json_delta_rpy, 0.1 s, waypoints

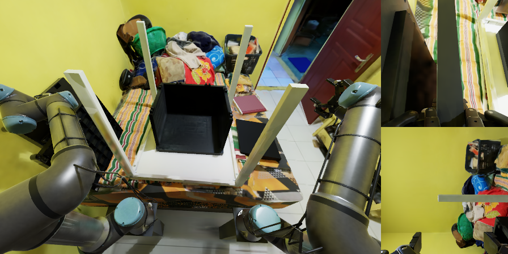R 410 -474 627, 95 31 1, 1 0 -100, 88. L 391 705 351, 37 -12 -92, 3 -99 14, 32. Camera -117 41 974, 64 1 -77, 5 -100 2

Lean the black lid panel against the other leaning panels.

{"right": {"position": {"x": 0.0, "y": -0.1, "z": -0.1}, "rotation": {"roll": -0.1, "pitch": 0.2, "yaw": -0.4}}, "left": {"rotation": {"roll": -0.3, "pitch": 0.3, "yaw": 0.4}, "grip": 0.00}}
